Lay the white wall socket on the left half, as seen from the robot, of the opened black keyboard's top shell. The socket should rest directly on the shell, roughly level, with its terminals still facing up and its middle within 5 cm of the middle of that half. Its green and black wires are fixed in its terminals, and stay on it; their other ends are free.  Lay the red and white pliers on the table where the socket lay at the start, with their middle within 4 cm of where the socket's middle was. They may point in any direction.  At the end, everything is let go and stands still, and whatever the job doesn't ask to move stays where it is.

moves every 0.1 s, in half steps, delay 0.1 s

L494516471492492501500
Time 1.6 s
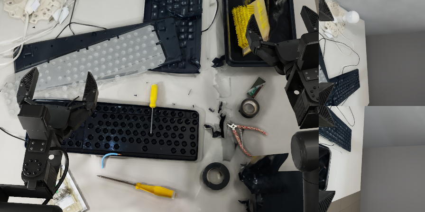C575 R563714367482523596598500518108e579715222 L450714334509522597600499491109e442712188

L489534443484484501500
L489554413478478500500e502472428
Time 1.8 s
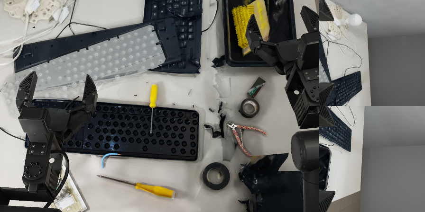C575 R563714367482523596598500518108e579715222 L449716330505525597600499495109e443711185

L485564394474474500500e499462418
L488572385470476497500
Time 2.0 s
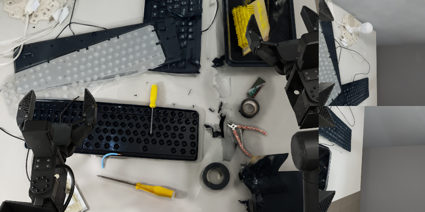C575 R563714367482523596598500518108e579715222 L447721321496533594600499504109e444709178

L488572385468474495500
L486574386470472493500e526456430
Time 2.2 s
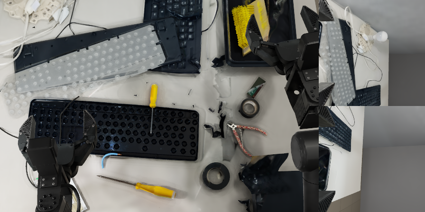C575 R563714367482523596598500518108e579715222 L445728310488543590599500514109e446704170

L486574386472472494500e516452433
L486578386470472493500
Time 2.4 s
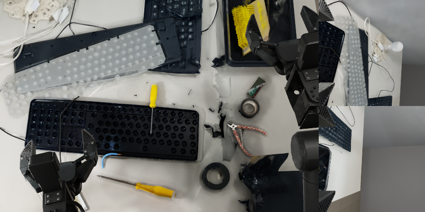C575 R563714367482523596598500518108e579715222 L443735299480552583597499524109e450700163

L488578387471472489500
L487576394473474488500e520454456
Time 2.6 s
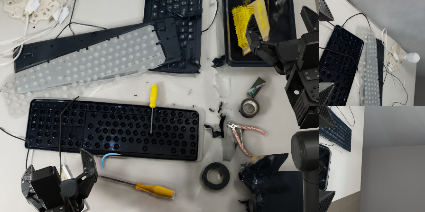C575 R563714367482523596598500518108e579715222 L442743288473560575594500534109e453695158

L483574398475474490500e501458462
L483560420480482494500
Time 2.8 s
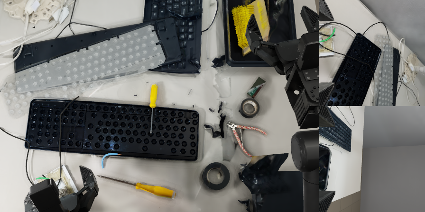C575 R563714367482523596598500518108e579715222 L440750277469568566590499543109e456691153

L489548437487486493500
L493526467492490497500
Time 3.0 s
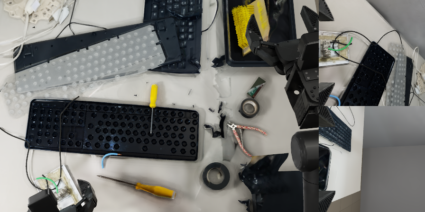C575 R563714367482523596598500518108e579715222 L439756270467573560588500548109e456689151

L497510486e484496497
Le478498500
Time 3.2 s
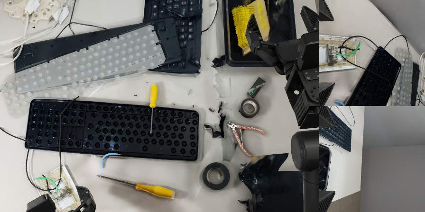C575 R563714367482523596598500518108e579715222 L439758267466574557586500551109e457687150

hold
hold
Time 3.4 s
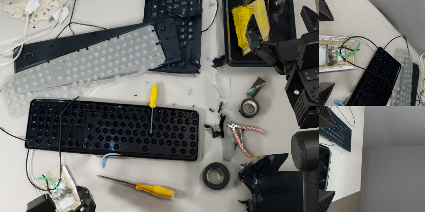C575 R563714367482523596598500518108e579715222 L438758267466574557586500551109e455687150

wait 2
L495524508
L491546513
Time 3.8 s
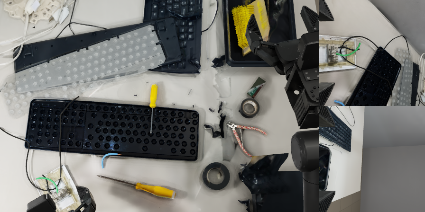C575 R563714367482523596598500518108e579715222 L438759267466574557586500551109e455688151

L488556519e460524525
L488556519e449526528
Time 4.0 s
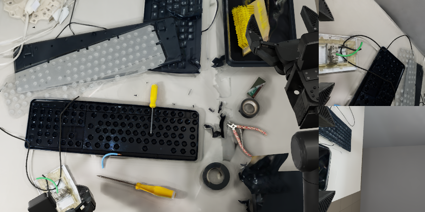C575 R563714367482523596598500518108e579715222 L438764269466575557586500551109e454690152

L491546515
L495534512
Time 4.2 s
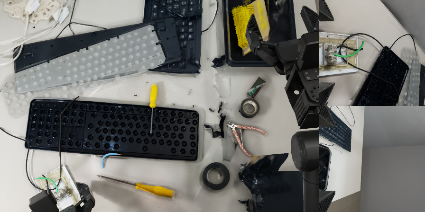C575 R563714367482523596598500518108e579715222 L436769270466574557586500551109e449692155

L497516508e473506512
L498504504e473500506
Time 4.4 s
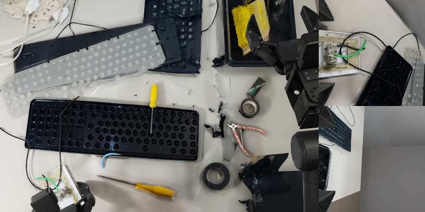C575 R563714367482523596598500518108e579715222 L436772271466575557586500551109e448694156

hold
hold
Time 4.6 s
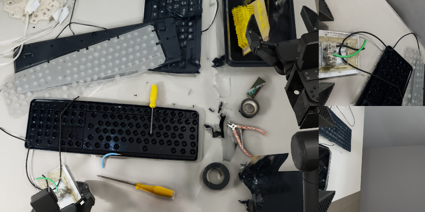C575 R563714367482523596598500518108e579715222 L436773271466574557586500551109e446694157

hold
hold
L500498502500498500462
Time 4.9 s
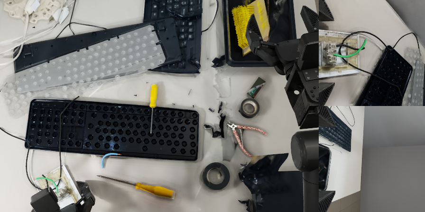C575 R563714367482523596598500518108e579715222 L436773271466574557586500551109e446694157

L500498500500498500461
L502500500500500498466e463496505
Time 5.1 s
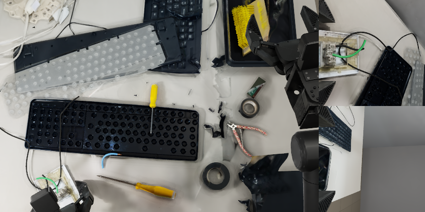C575 R563714367482523596598500518108e579715222 L436772271465574557586501551097e445694157

L500500500500500498482e453494506
L498500500500502502486
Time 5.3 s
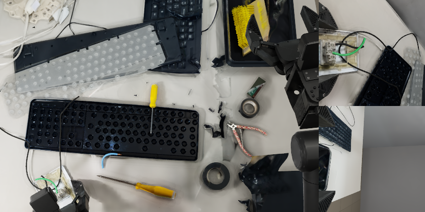C575 R563714367482523596598500518108e579715222 L436772272466575557586500551085e443694157

L500500498500500500486
L500488502500498500486
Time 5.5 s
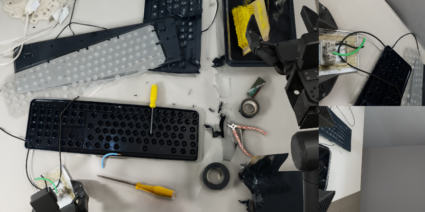C575 R563714367482523596598500518108e579715222 L436772272466574558586500551085e441693158

L496474506e455492508
L493456513e449490510
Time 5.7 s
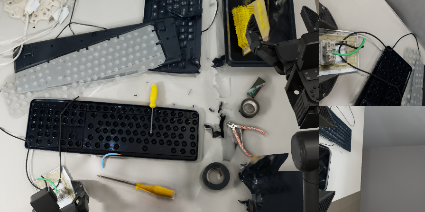C575 R563714367482523596598500518108e579715222 L436771271465575557586500552085e440693158

L490446519
L491452515
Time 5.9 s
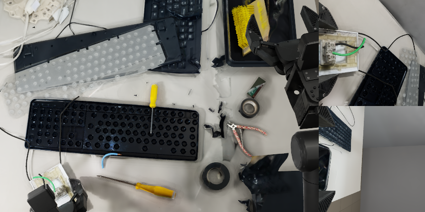C575 R563714367482523596598500518108e579715222 L435767272466575557586500552085e436693159

L489462513
L493480507
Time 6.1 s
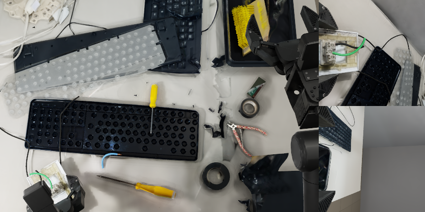C575 R563714367482523596598500518108e579715222 L435763274466575557586500552085e435692159

L496490504
L498496502
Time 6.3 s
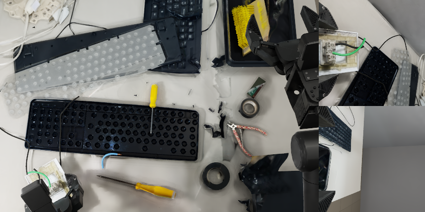C575 R563714367482523596598500518108e579715222 L434761274465574557586500552085e435692159

hold
hold
hold
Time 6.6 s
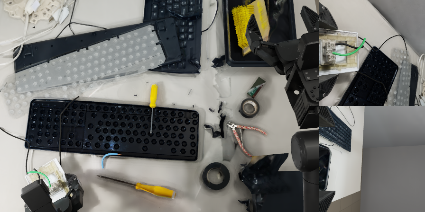C575 R563714367482523596598500518108e579715222 L434761274465574557586500552085e435692159

hold
hold
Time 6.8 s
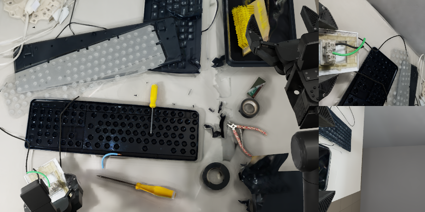C575 R563714367482523596598500518108e579715222 L434761274465574557586500552085e434692159

hold
hold
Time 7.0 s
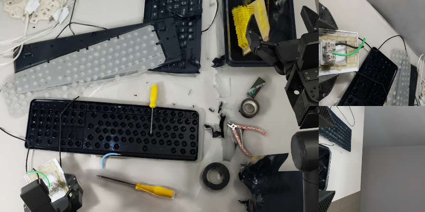C575 R563714367482523596598500518108e579715222 L434761274465574557586500552085e434693160

hold
L504500528500504498490
L507500557
L504496595502506502490
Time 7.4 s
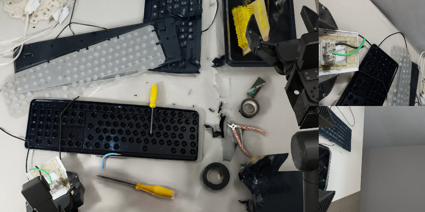C575 R563714367482523596598500518108e579715222 L435761278467575557586500550085e433695162

L510498615502508502490
L511494629502508500490
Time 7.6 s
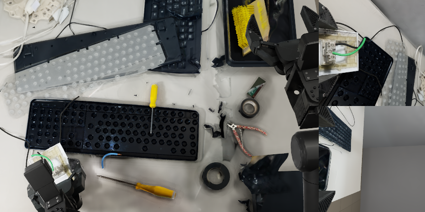C575 R563714367482523596598500518108e579715222 L436762287468575558588501548085e433701171

L513494632502508500490
L508508613504508500490
